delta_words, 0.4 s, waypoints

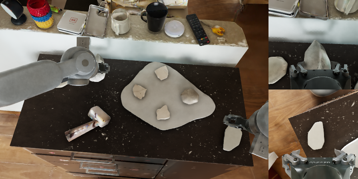R 369 785 245, 10 96 24, -91 0 41, 101. L -153 796 499, 1 87 50, 100 0 -2, 76. Camera 862, 0 89 45, 100 0 0

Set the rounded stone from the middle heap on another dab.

R left 1 down 1 near 3 tipaway 0 open 1 L right 116 up 17 near 83 cw 17 close 41
